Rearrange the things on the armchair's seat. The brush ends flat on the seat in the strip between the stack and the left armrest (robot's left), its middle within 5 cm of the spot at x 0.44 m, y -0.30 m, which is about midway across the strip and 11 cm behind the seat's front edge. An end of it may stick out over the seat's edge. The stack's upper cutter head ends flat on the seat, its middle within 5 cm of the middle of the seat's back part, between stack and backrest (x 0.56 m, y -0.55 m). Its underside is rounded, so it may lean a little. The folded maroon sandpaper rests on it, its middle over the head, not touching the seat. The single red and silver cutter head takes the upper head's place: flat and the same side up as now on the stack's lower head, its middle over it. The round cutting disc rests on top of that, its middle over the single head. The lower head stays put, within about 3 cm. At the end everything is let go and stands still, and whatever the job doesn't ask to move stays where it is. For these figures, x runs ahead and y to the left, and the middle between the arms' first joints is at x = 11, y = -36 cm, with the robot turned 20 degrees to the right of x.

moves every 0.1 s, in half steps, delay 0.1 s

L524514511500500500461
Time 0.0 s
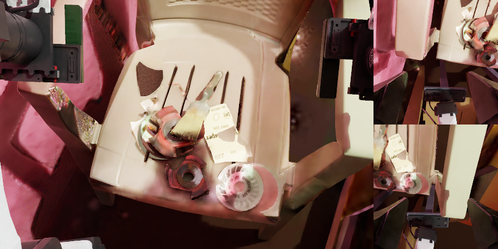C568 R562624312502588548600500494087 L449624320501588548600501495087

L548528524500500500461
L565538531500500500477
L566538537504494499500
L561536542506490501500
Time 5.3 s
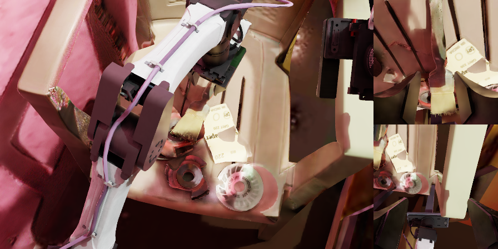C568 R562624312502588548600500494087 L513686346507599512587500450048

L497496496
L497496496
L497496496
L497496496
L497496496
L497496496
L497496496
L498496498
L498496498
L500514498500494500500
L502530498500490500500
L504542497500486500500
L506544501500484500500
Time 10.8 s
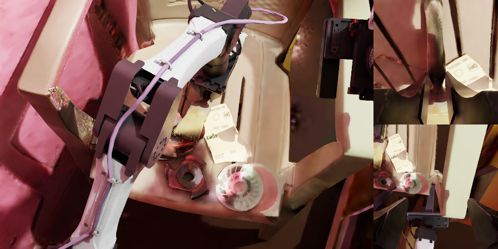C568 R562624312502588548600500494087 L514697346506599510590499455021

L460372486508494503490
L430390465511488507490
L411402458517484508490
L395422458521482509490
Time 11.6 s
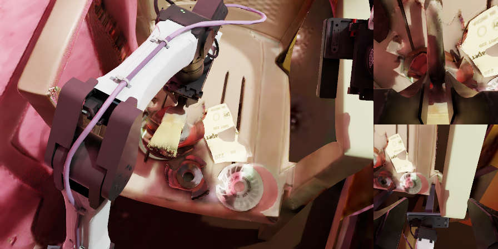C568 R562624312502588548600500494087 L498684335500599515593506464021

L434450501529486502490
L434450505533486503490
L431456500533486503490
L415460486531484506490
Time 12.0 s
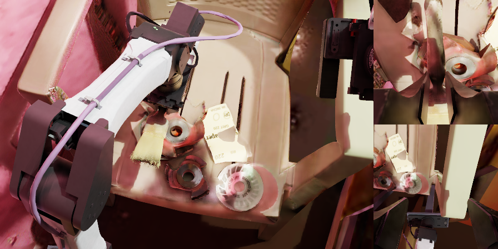C568 R562624312502588548600500494087 L487683331496597522595510471021

L431456498529486504490
L432462506531488506490
L430476502531488508490
L418486491529486508490
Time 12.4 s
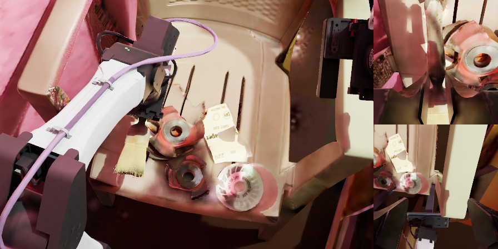C568 R562624312502588548600500494087 L475683325492595530597514481021

L428502504527492508490
L447510522525498507490
L462518532521504505490
L474506532519504503490
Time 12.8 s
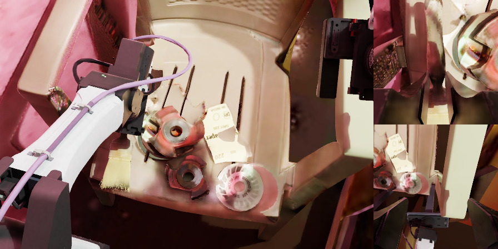C568 R562624312502588548600500494087 L467688322489594533598516487021

L480504533517504504490
L488506530515504504490
L487512524511504505490
L487506520511504505490
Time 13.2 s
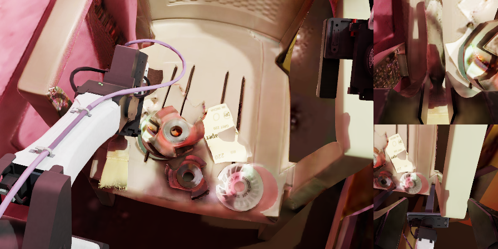C568 R562624312502588548600500494087 L465692323489593536598517487021

L487500520511504505490
L489498520510504503490
L491500520508504503490
L490502518508504503490
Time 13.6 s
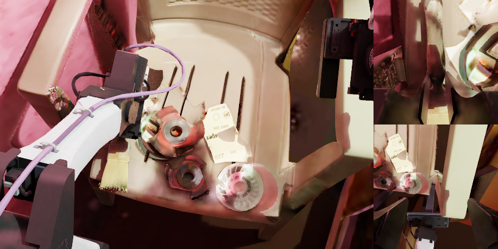C568 R562624312502588548600500494087 L465695324489592537598517487021

L490502518507504503490
L490498518508504503490
L492494517508504503520
L492490515508504503520
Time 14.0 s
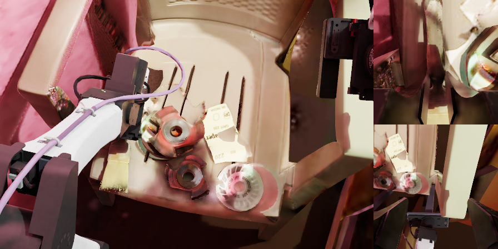C568 R562624312502588548600500494087 L464697324489592537598517487022

L492488515507504503517
L496490513506502501500
L496490513506502501500
L498490512
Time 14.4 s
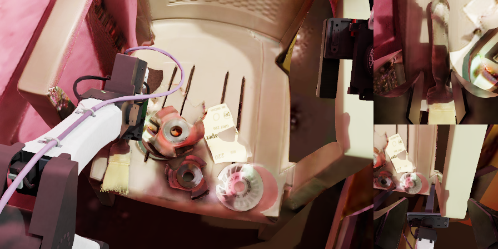C568 R562624312502588548600500494087 L464697324487592538597519487039

L497490510504504501500
L497490510
L497490510
L497490510
L497490510
L497490510
L497490510
L497490510
L497490510
L499490510
L499490508
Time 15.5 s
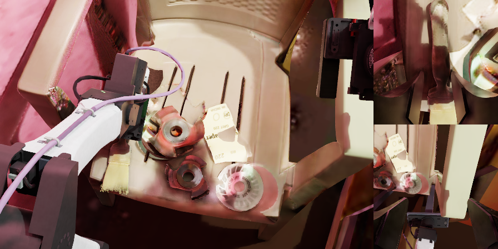C568 R562624312502588548600500494087 L464697324488592538597519485039

L499490508
L499490508
L499490508
L499492508
L499492508
L501492508
L501492508
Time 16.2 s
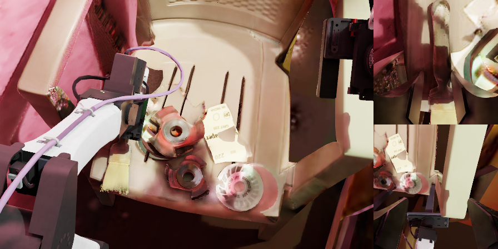C568 R562624312502588548600500494087 L463697325488591538597519485039

L501492508
L501492508
L501492508
L501492508
L503492508
L503492506
L501494504
L500496502
L502496502
R478520503500500500460 L505474493
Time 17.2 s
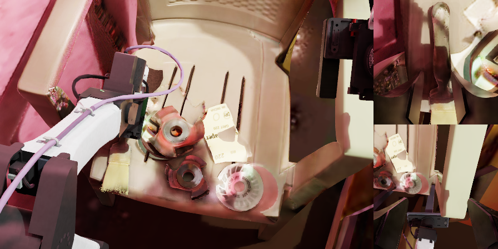C568 R562624312502588548600500494087 L463697325488591539597519486039

R456540506500500500460 L508452485
R439554509502500500467 L511432476
R459530512508504497490 L506444473
R466524517512510496494 L511450478492496499540
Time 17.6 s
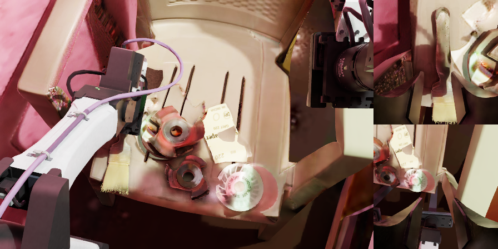C568 R552633312498590543600502500038 L464688326489589544597519486039

R463528521512512496500 L514452482486494498540
R448544518510510497500 L521442491485494494528
R464528515510510497500 L518462485485496496506
R468528519512512496500 L521478493479496493500
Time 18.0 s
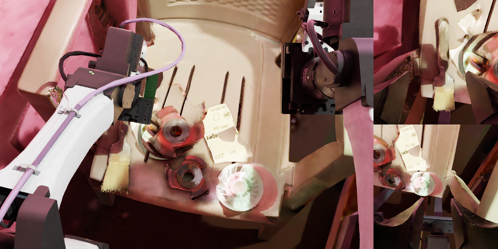C568 R544641313499590543600501500038 L465676330490588546598518488084

R465530523512512498500 L525486505473496492500
R450546521510508499500 L532478526474494488500
R464530519510508499500 L526486512478494489500
R469528523510510501500 L525488509476496489500
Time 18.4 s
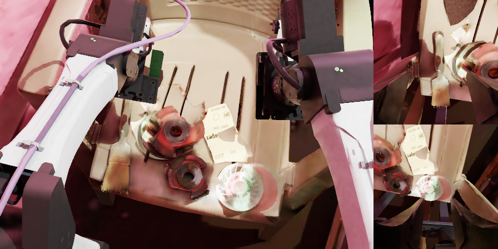C568 R537647314499590543600501499038 L469671337492590542598514488084

R469530527510510503500 L526486512472494488500
R461542526507506505500 L528478528472494486500
R467540523500502512500 L529476532474492486500
R475532524497498519500 L528476526470492486500
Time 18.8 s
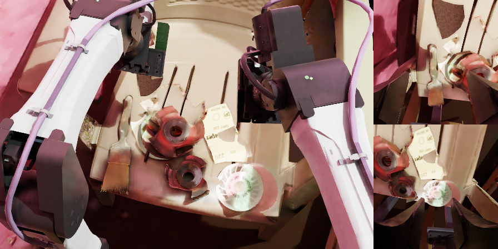C568 R531654316498590544600503499038 L473663348497592539599508488084

R475530522491494525500 L529478522468492486500
R470536516485488534500 L520498499470492488500
R465540513482482541500 L510516470471494492500
R459542512480478545500 L503528453471494496500
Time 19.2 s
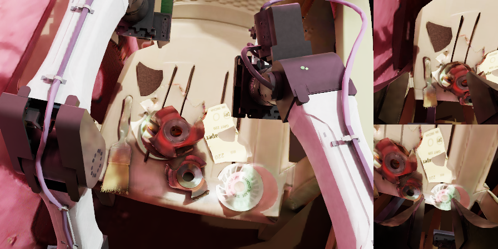C568 R528659319485591538599516500038 L476657356502593536599502489084

R457540510480474547500 L505526461477496497500
R455538508481472549500 L506522473481496497500
R457534508481472551500 L507522477483496496500
R457530510483472551500 L507520479486496498500
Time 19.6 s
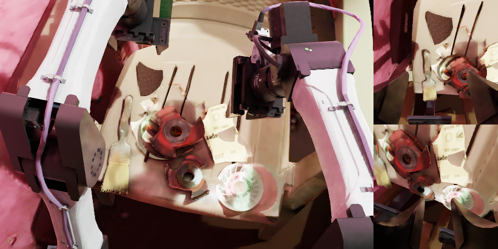C568 R525665320466590526594534504038 L476658354501595532599502489084

R457524512483472553500 L507522481486496498500
R458518516485472553500 L505520481486496498500
R460512516486474555500 L505520479486496498500
R461510512484474555500 L507520479486496498500
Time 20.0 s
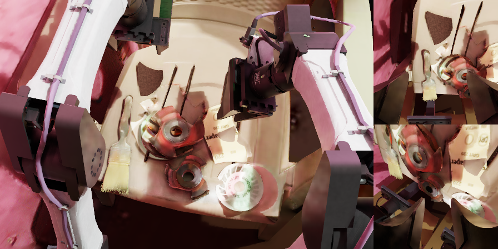C568 R520674324443581511582557510038 L476658354502595532599502489084

R462510501480474555500 L507520481486496498500
R463512495476474556500 L507520481486496498500
R466510491474476556500 L507520481486496498500
R470510488472478557500 L507522481486496498500
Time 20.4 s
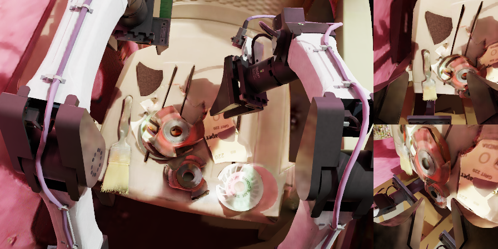C568 R516679327428569499568572513038 L476658354502595532599502489084

R472508486471480555500 L507522481486496498500
R477506481476486544500 L506520483488496498500
R481502478482494531500 L506516485490496497500
R485494480485500522500 L506516485490498497500
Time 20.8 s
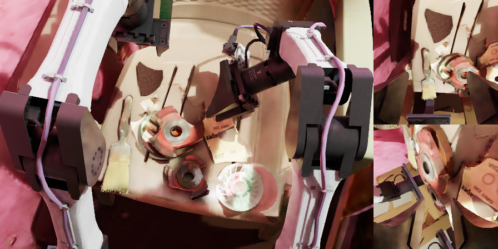C568 R513687328417554485552584513038 L476659353501595531599502490084

R488494486488502516500 L506516485490498497500
R490500483486502514500 L506516485490498497500
R490508483484502512500 L506514485490498497500
R490512483484502512500 L506516485490498497500
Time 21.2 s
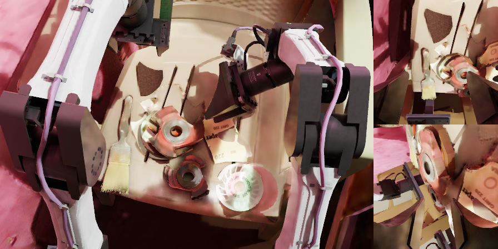C568 R513687327416551485549586514038 L476659353502595530600501490084

R490514485485502510500 L506514485490498497500
R492510487485504510500 L506514487490498497500
R492506487487504510500 L506516487490498499500
R492504485487504510500 L504514487492498499500
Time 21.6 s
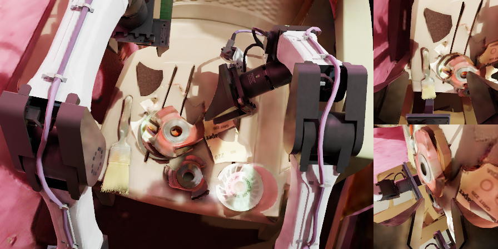C568 R513689328415551484549586514038 L476659353502595530600501490084

R490502483485504510500 L504516487492498499500
R492500485485504510500 L504516487492498499500
R492498485485504510500 L504516485490498499500
R492498485485504510500 L504516483490498499500
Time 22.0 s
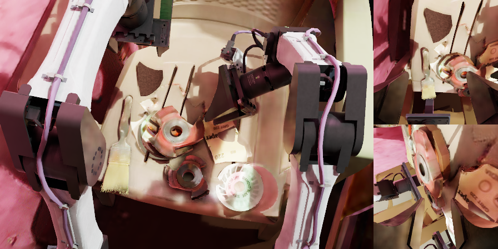C568 R513690327415551484549586514038 L476659353502595530600501490084

R490498485485502510500 L504516483490498499500
R490498485485504510500 L504516485490498499500
R492498485485504510500 L504516485490498499500
R492496487485504510500 L504516485490498499500
R492496485485504510500 L504516485490498499500
R492496485485504510500 L504516487490498499500
R492496485485504510500 L504514487492498499500
R492496485485504510500 L505512489492498499500
R490496485485504510500 L505510489494498499500
R492498485485502510500 L505510489494498499500
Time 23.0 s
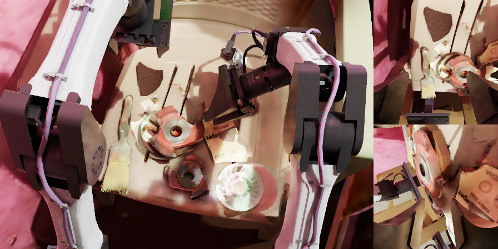C568 R512690327415550485548586514038 L476659353502596529600501491084

R494498487487502508500 L505510489494498499500
R496494486489500506500 L505510489494498499500
R496490488490500503500 L505512489494500499500
R496490488490500503500 L505510489494500499500
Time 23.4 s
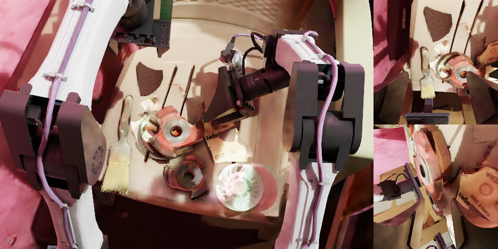C568 R512691327414548484547588512038 L476659353502596529600501491084

R498490488490500503500 L503510492494500499500
R498490488490500503500 L503510492494500499500
R498490488490500503500 L503510492
R496490488490500503500 L503510493
R496490488490500503500 L503510493
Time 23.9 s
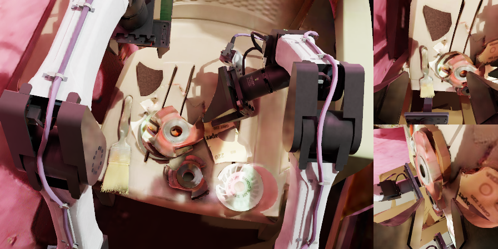C568 R512690327414548484547588512038 L477659352502596528600501491084

R499492490492500503500 L503510493
R499492492492500503500 L503510493
R499494492492502503500 L503510493
R497494492492500503500 L503510493
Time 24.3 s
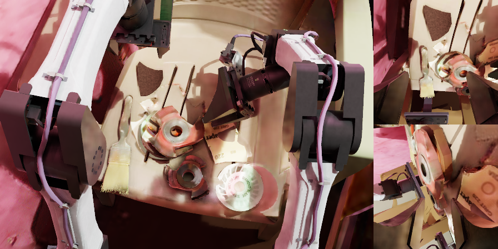C568 R512690326414548483546588511038 L477659352502596528600500491084

R497494492494500503500 L501510494
R499494492494500503500 L501508494
R499494494494502503500 L499506496
R499494492494500503500 L499504496
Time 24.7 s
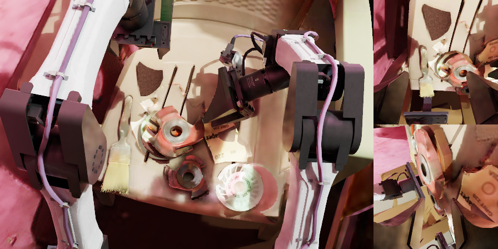C568 R512690326413547483546588511038 L477660352502596527600500491084

R484500486494500503500 L499504496
R471506480494500503500 L499504496
R473508482494502501500 L499504496
R469504492 L500504498
R470498502 L500504498
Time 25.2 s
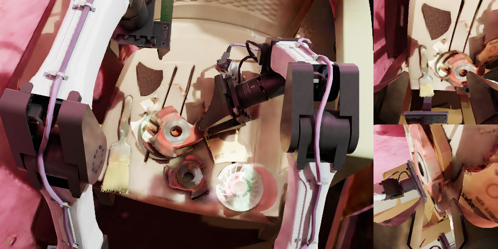C568 R509693323413546481546589506038 L477660352502596527600500491084

R473496506506504501500 L500504498
R479488507506502501500 L500504498
R481484511508502501500
R481482511508502503500
